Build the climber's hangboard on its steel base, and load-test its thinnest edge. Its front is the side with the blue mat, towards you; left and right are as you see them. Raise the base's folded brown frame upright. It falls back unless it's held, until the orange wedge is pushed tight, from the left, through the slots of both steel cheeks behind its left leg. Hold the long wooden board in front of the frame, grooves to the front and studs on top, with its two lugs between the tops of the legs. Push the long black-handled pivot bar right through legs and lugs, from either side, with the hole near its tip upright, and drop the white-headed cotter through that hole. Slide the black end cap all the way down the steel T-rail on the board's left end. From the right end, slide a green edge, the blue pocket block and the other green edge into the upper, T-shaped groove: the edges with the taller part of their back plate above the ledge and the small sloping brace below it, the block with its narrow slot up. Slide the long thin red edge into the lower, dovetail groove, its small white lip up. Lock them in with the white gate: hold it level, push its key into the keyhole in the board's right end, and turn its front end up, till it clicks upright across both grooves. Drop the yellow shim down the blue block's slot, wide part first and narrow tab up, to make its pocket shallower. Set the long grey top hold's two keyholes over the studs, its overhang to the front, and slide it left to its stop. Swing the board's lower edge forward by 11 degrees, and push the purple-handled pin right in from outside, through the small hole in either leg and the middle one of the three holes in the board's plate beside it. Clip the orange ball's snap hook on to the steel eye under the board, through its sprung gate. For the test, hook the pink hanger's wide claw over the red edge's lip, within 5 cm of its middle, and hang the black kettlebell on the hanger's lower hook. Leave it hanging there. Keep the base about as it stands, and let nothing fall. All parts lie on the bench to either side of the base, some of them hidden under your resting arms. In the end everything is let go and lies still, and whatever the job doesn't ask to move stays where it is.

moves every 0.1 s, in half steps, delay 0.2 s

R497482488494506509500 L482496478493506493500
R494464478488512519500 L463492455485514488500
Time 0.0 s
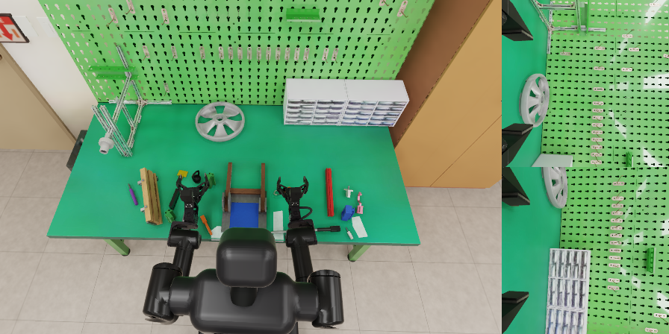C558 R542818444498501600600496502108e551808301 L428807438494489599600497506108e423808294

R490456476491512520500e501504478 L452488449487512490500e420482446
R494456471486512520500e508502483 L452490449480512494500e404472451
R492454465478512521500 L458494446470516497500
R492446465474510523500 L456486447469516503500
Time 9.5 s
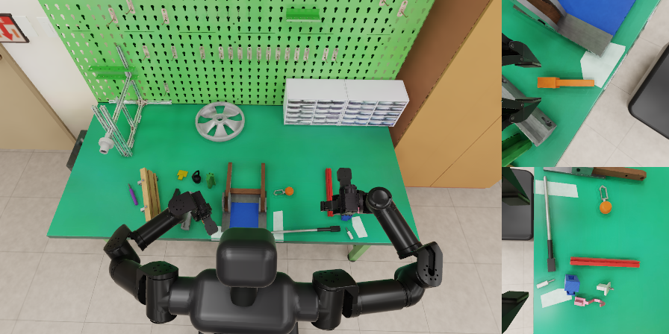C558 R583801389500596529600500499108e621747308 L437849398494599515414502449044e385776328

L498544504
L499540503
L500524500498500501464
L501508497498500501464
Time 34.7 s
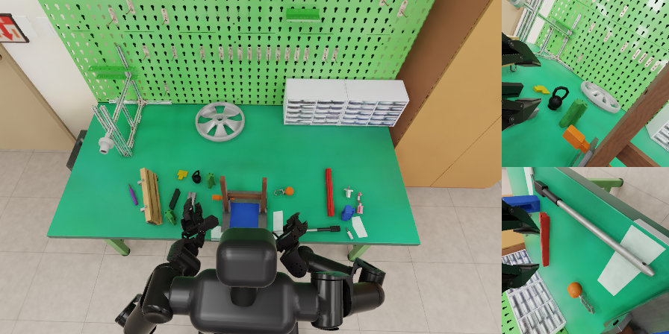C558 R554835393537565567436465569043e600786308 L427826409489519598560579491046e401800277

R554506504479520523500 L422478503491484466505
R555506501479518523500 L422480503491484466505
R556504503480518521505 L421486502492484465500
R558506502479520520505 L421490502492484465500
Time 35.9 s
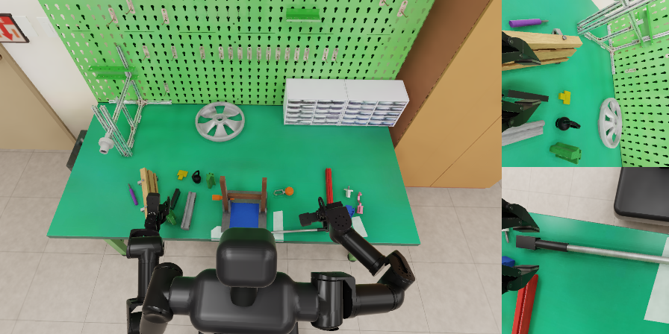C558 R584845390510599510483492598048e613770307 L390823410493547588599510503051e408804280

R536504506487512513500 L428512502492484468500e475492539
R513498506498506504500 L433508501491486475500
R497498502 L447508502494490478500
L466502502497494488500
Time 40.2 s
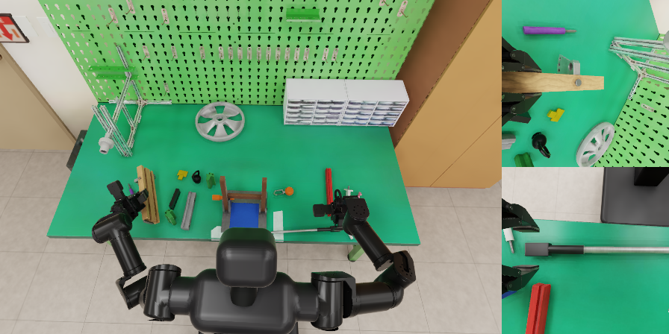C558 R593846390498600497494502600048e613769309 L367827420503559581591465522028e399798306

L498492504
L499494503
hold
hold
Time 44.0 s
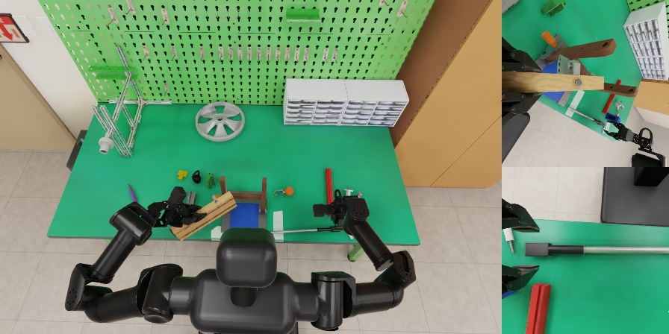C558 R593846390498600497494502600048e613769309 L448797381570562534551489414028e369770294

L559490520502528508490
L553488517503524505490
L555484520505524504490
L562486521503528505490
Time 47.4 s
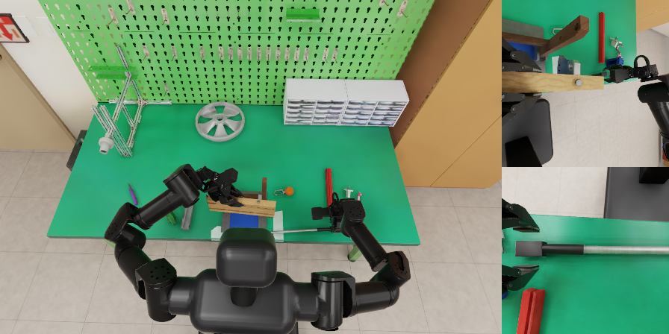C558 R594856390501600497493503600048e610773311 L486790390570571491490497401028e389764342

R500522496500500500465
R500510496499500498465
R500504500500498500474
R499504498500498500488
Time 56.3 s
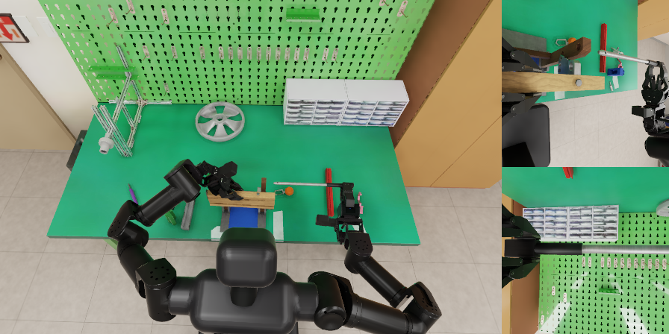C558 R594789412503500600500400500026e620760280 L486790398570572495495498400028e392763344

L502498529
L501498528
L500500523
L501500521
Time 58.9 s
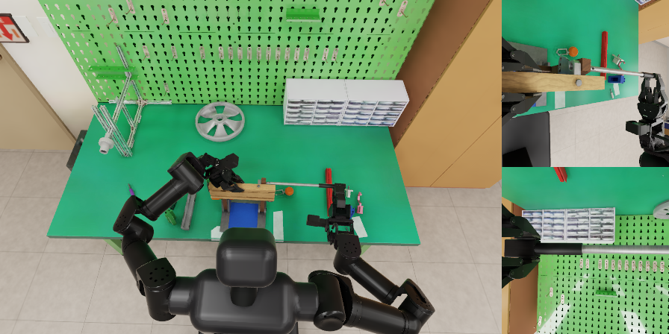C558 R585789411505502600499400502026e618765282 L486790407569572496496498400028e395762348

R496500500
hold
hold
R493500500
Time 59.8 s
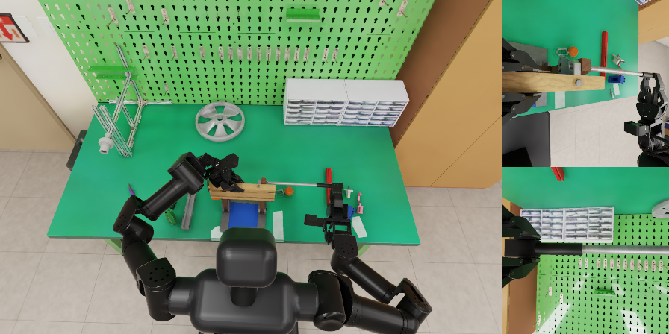C558 R583789411505501600499400501026e617767283 L486790407569572496496498400028e395762348

R487502498
R487502501
R487502501
R488502500
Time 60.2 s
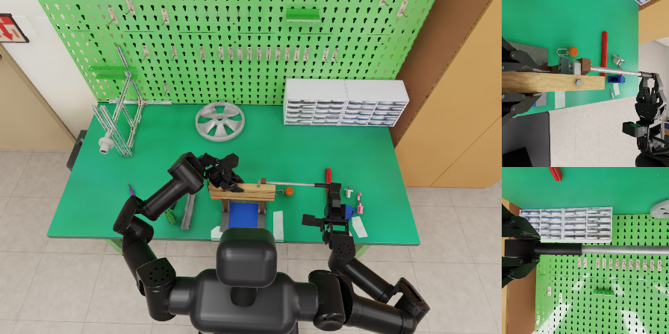C558 R581789411505501600499400501026e617769284 L486790407569572496496498400028e395762348

R493502500
R496502500
hold
hold
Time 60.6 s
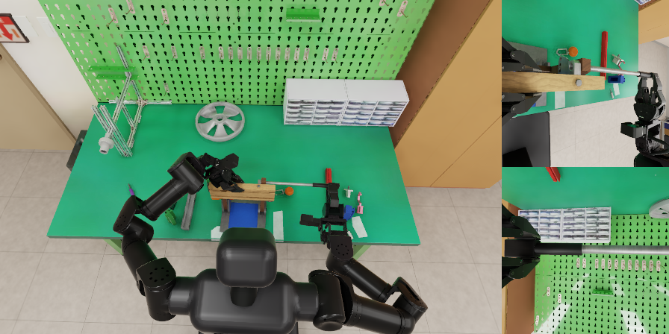C558 R579789411505502600499400502026e616770284 L486790407569572496496498400028e395762348

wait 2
R486502499
R472502501
R447504502
R434502503
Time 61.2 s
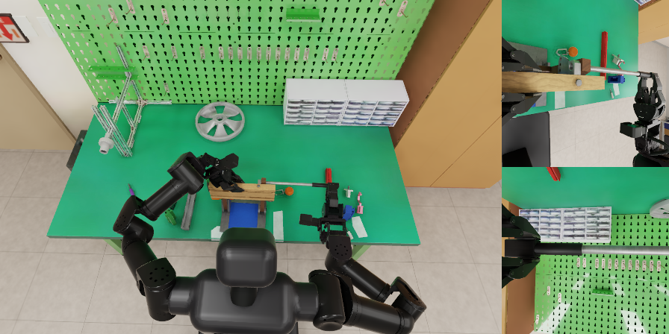C558 R578789412505501600499400501026e615772285 L486790407569572496496499400028e395762348

R427504503
R427502503
R428504505
R434504503
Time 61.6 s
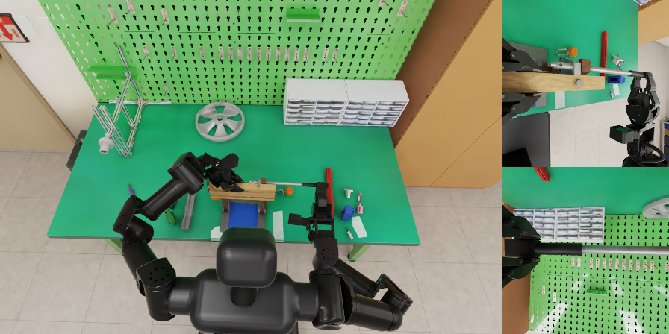C558 R566788412506501600499400501026e609780290 L486790407569572496496499400028e395762348

R454504502
R453506503497496502490
R449504501497494502490 L503500498
R445506499498492504490 L505500497
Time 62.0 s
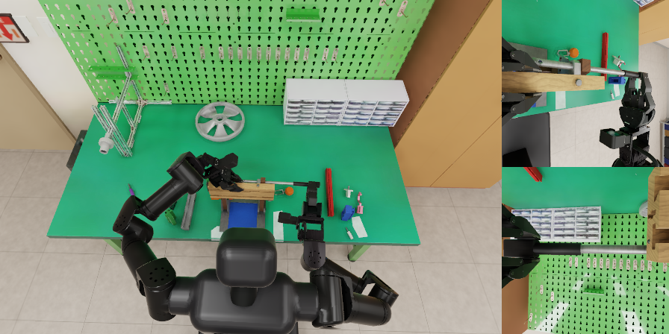C558 R558788413508501600499400501026e603787294 L485790407569572497497499400028e395761348

R444506497499492503490 L509502495
R443506495499490503490 L510500494
R446506496498488504490 L512500493
R442506493497488502490 L514502492
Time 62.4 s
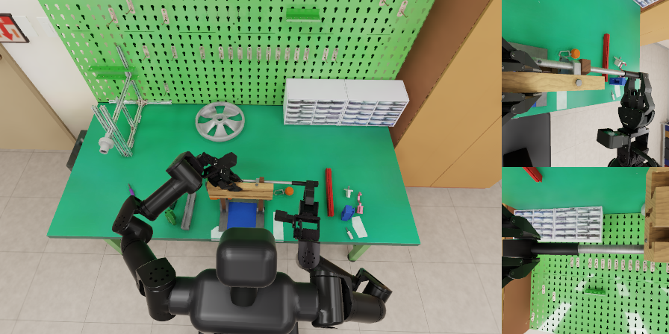C558 R556788413511501599499400501026e600790297 L484790408569573497497498400028e395761348

R438506494498488501490 L516502492
R433506494499486503490 L516500492
R500500500500500500490 L516500492
R500500500 L514500492
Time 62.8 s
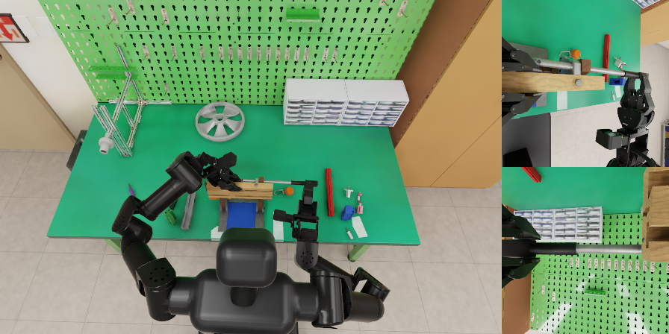C558 R555788414511501599499400502026e599790298 L484790408569573497498498400028e395761347

R511500498 L515500491
R508500498 L514500492
R506500499e506494499 L514502492
R504500500 L512502493
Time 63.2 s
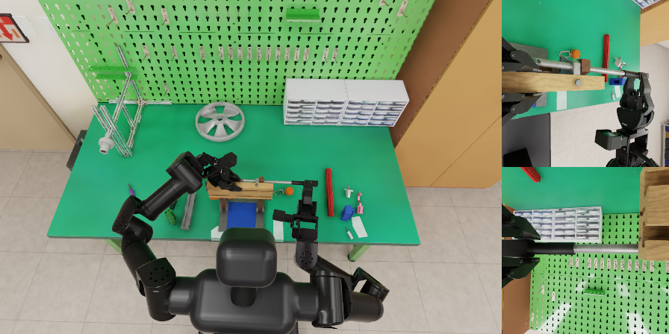C558 R554788414511502599499400502026e598791298 L484790408569573497498499400028e395761348

L510500494
L509500492
L509500492
R503500501500500500514 L509500492
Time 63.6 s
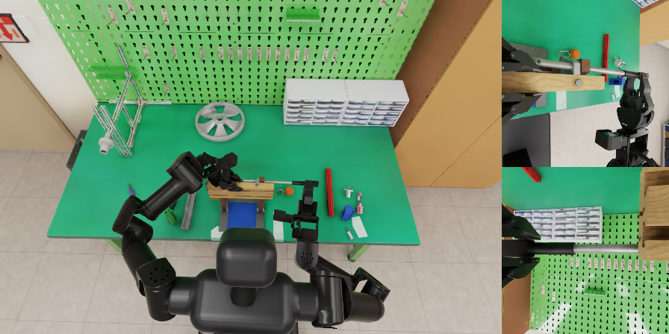C558 R555788413511502599499400502026e599790298 L485790408569573497497499400028e395761348

R503500501500500500506 L509500492
L507500493
L507500493
L507500493
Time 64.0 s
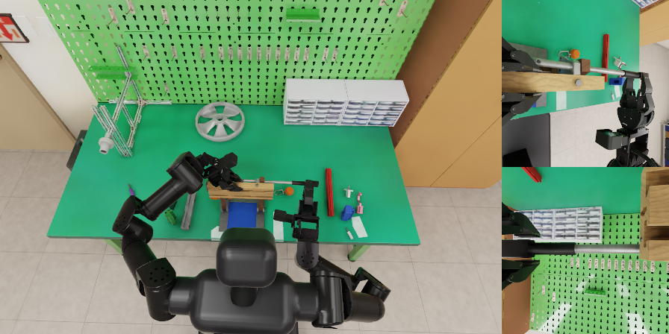C558 R555788414511502599499400502032e599790297 L485790408569573497497499400028e395761348

L507500493
R507500500502496499500 L507500493
R516502499502494499500 L507500493
R525502499501492497500 L507500493
R525502499502492499500 L507500493
R518500498502496499481 L507500493
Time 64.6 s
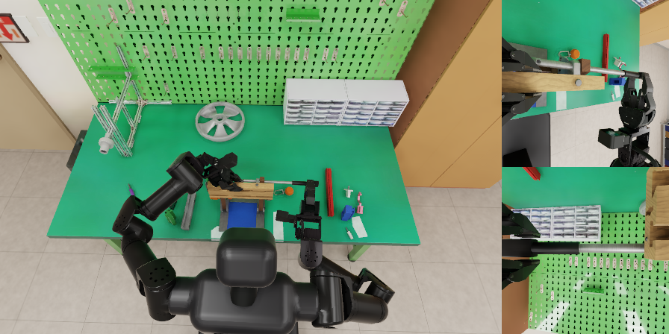C558 R557788414508500600499400501032e602788296 L485790408569573497497499400028e395761348

R505502497501500497481 L507500493
R499502498499500498486 L507500493
R497502499500500500488 L507500493
R497502499500500500488 L507500493
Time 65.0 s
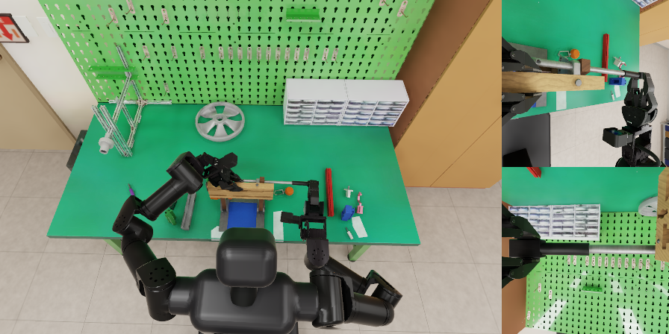C558 R560788414505499600498400499026e605785294 L485790408569573497497499400028e395761348

R497502499500500500487 L507500493
L509500495500502500519
L509500495500502500519
L507500496500502500516
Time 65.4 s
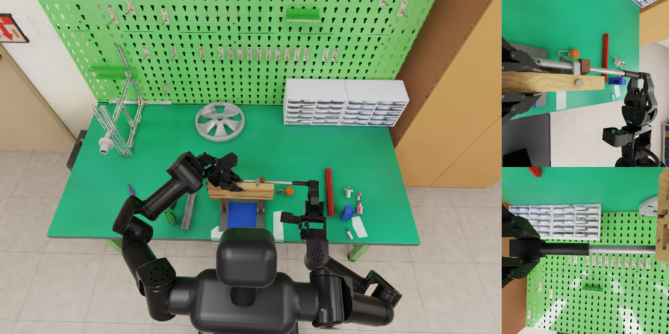C558 R560788414506499600497400499026e605785294 L485790408569573497497499400029e395761348

R496502500 L504500502500500500506
R494502499 L502500503
R494502499 L503500505
R494502499 L503500505
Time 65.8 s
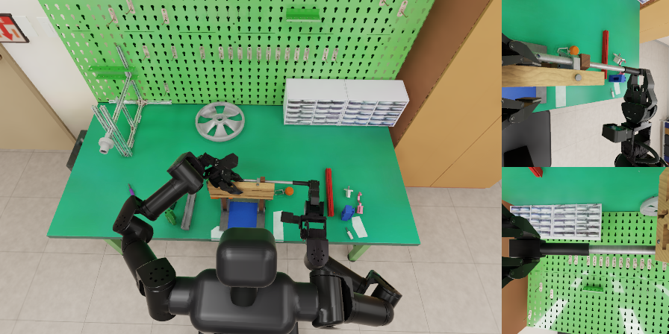C558 R560788414506499600497400499026e605785294 L485790406569572495496498400044e395761348

R494502499 L502500503
R494502499 L486476504
R494502499 L468452505
R494502499 L442446510
L426464513
L442486512
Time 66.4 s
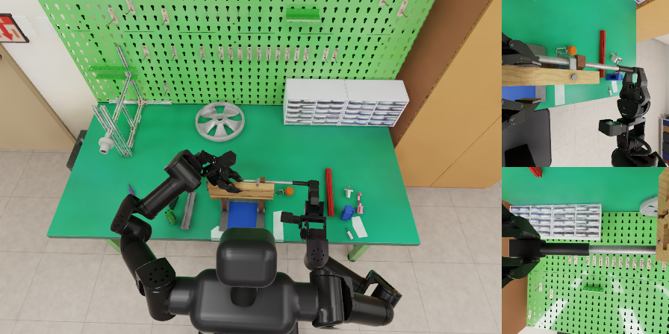C558 R560788414506499600497400499026e605785294 L483784406569572494494498400046e393759348

L441498511502496499500
L428506509
L425512511498494501500
L432510511498494501500
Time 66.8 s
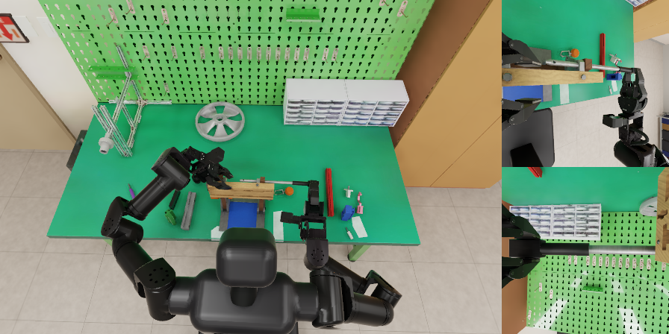C558 R560788414506499600497400499026e605785294 L472780407570571495493499400046e388756344

L437510508
L437510508
L450510507
L459514506500496500500
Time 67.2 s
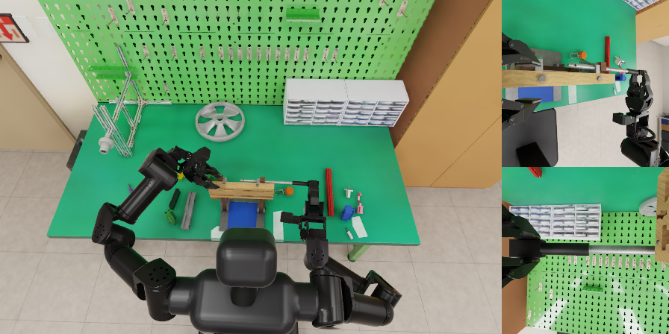C558 R560788414506499600497400499026e605785294 L461780407571571495494499400046e382756339

L466518507
L468520505
L473516505
L473516505
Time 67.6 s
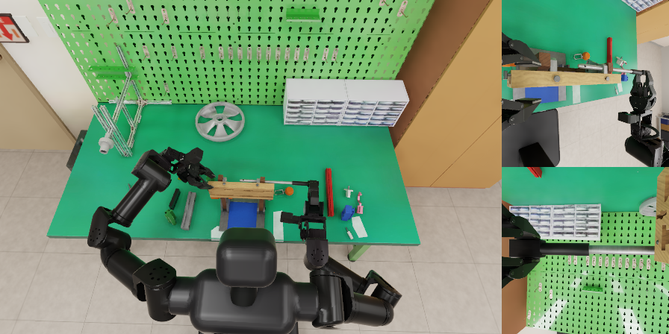C558 R560788414506499600497400499026e605785294 L455782408571570495494500400046e379756336

L475516506
L475516506
L475514506
L480510505
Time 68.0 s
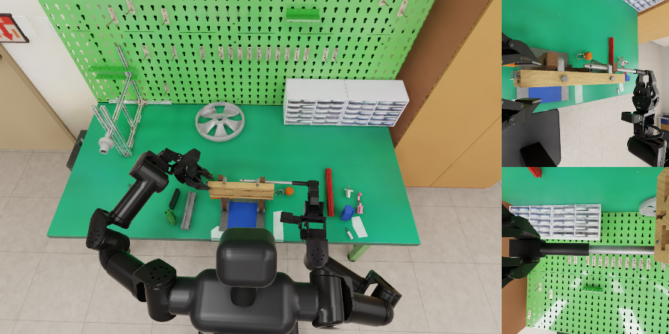C558 R560788414506499600497400499026e605785294 L453784408571570495494500400046e378756335

L484508505
L489506505
L489506505
L489506505
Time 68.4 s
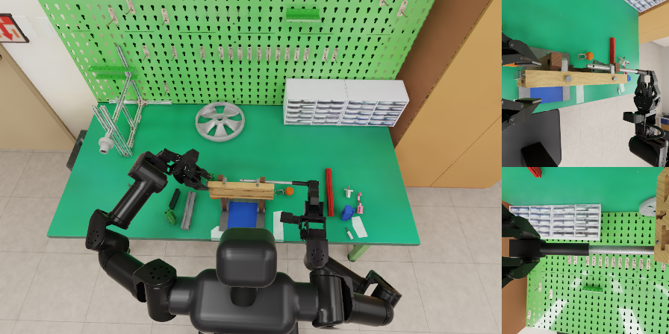C558 R560788414506499600497400499026e605785294 L451784408571570495494500400046e378756334

L489506505
L490506504
L494504501
hold
hold
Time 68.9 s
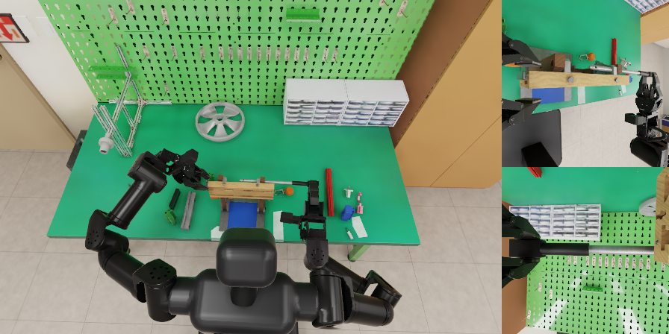C558 R560788414506499600497400499026e605785294 L450785408571570496495499400046e378756334

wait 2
R485502502
R469502503498498501490
R460506504
R463506504
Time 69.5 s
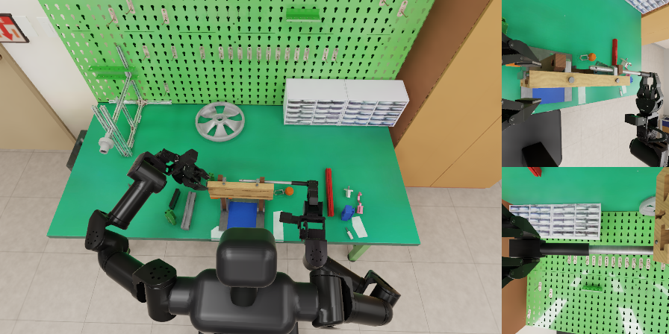C558 R558788414506499600497400499026e604786294 L450785408571571496495499400046e378756334

R477506505
R478506502496498500490
R482504502
R480506503
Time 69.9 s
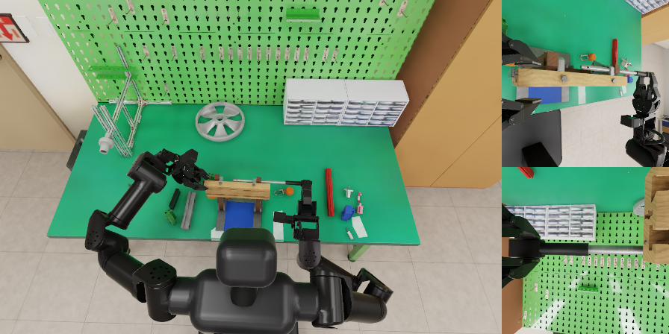C558 R552788414505499600498400500026e600789297 L450785408571571496495499400046e378756334

R485506502
R487506501
R487506501
R484506501
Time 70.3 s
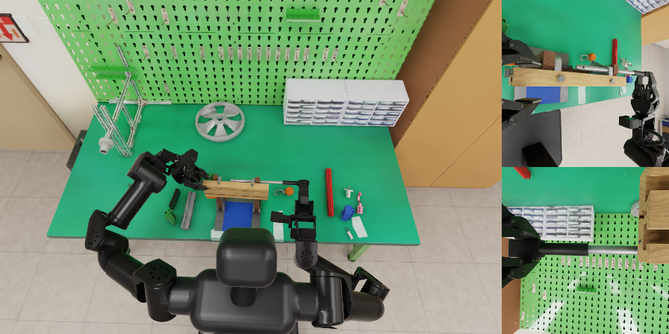C558 R549788414505500600498400500026e598790298 L450785408571571496495499400046e378756334

R488506500
R494506501
R498504501
R500504500
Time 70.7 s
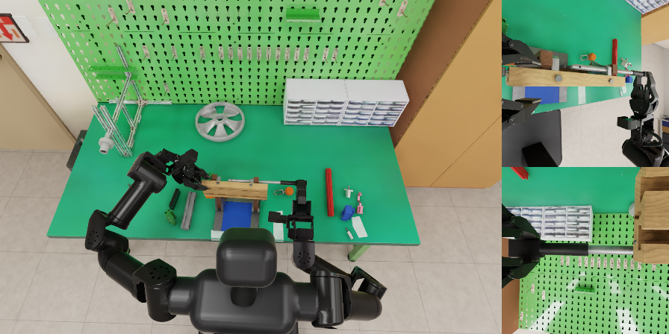C558 R547788414504500600498400500026e597792299 L450785408571571496495499400046e378756334

R501504502
R501504502
R503504501
R503504501
R503502501
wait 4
R503504498 L498510504
R505504497498502501490 L494520506
R504504495 L494524506
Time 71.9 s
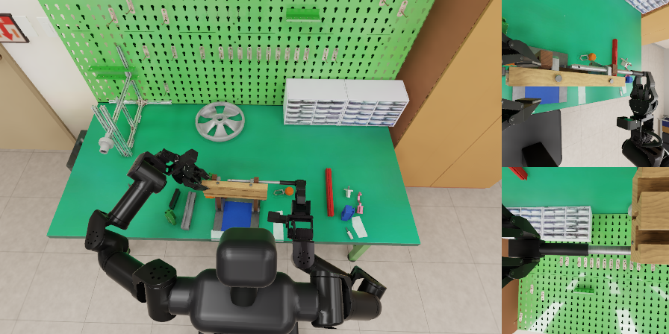C558 R546789414504501600498400501026e597792299 L450785408571571496495499400046e378756334

R505504497 L499516503499502498500
R505504497 L499512503
R505504497 L499514503
R505504497499502503490 L498516501500502500500
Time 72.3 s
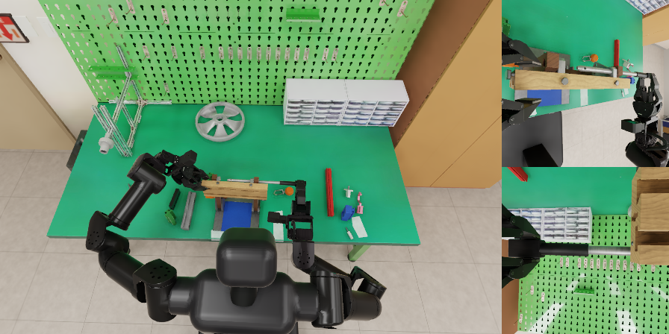C558 R546789414504501600498400501026e597792299 L448788410571570497495500400046e378757333

R507504496 L500516500
R507502496 L499516503
R505502497 L501512502
R506502499 L502506499500502500468
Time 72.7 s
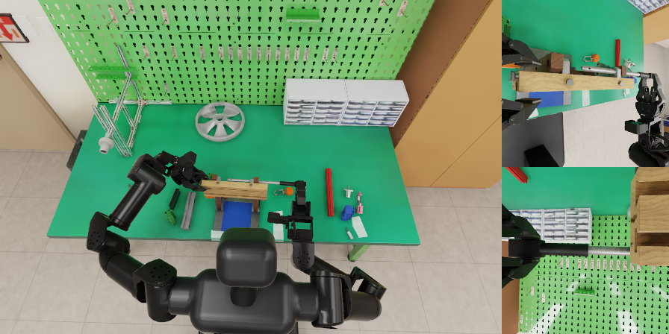C558 R546789414504502600499400502026e597792299 L447791410571570496495500400046e378758333

R506500499 L502502499502502499468
R506500499 L502502499500502500478
R506500499 L502502499500500500488
R506500499 L502502499500500500488
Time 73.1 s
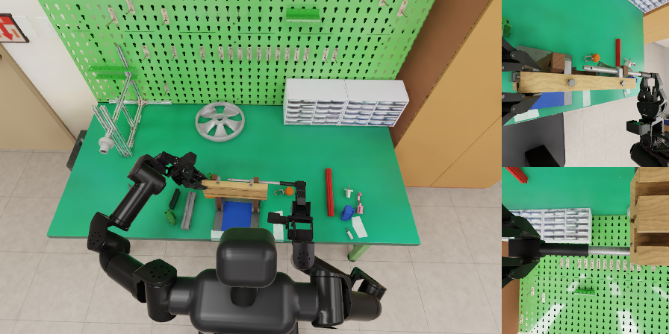C558 R546790413504502600499400502026e597792299 L447792410571570496494501400028e378759333

R504500500 L502502499500500500488
R506500501
R506500501
R504500500
R504500500
R504500500
R504500500
R504500500
R504500500
R504500500
R504500500
R504500500
R506500501
R506500501
R504500500 L502500499
R504502500 L503498498
R504500500 L503498498
R504500500
R498500501
R492500502497500499490
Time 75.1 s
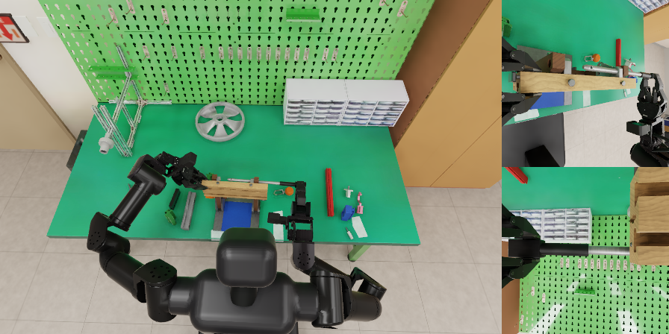C558 R546790413504502600499400502026e597792299 L447792410571571496494501400028e378759333

R490500504
R485500502
R479500501497496499490
R478500502
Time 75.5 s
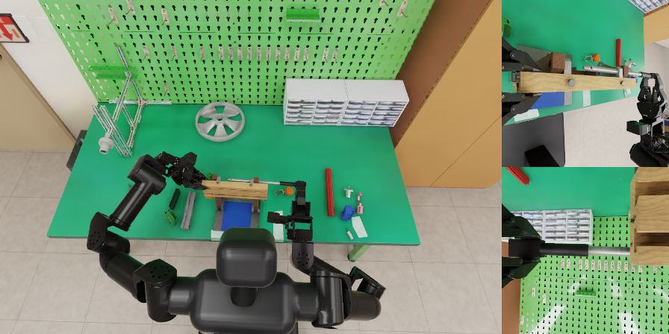C558 R546790413506503600499400503026e596792299 L447792410571571496494501400028e378759333

R479500501
R483500499
R485500498
R485500498
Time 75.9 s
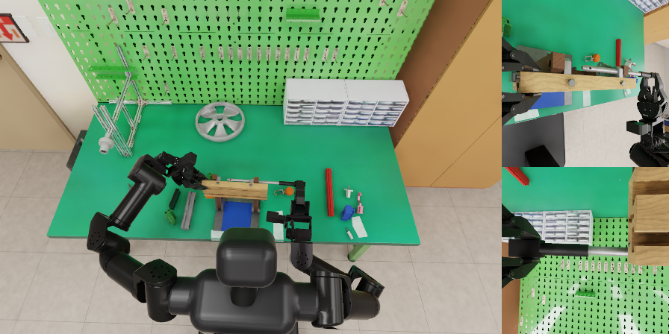C558 R546790414506504600499400504026e596792300 L447792410571571496494501400028e378759333

R486500499
R486500499
R486500499
R486500499
R487500498
R487500498
R487500498
R488500500
R490500499
R490500499
R490500499
R490500499
R490500499
R490500499
R490500499
R490500499
R490500499
R490500499
R490500499 L507498500
R490500499 L512498500
R490500499 L516498499
R490500499 L521498499
R490500499 L526498500
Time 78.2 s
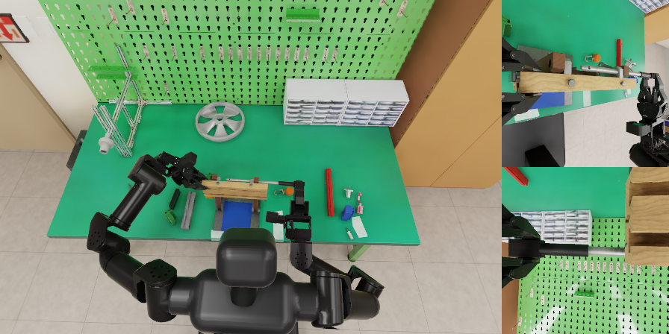C558 R545790414505504600499400504026e595792300 L447792410570571497495500400028e378759333

R490500499 L531498500
R490500499 L534498498
R490500499 L535498495
R490500499 L530498496
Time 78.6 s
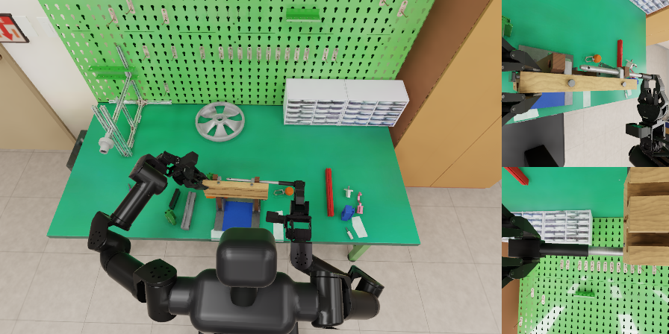C558 R545789414505504600499400504026e595792300 L449792411570571497496500400028e379759334

R487502498 L527498495501504497490
R487502498 L523498495
R487502498 L523498495501506497490
R487502498 L523498495501506497490
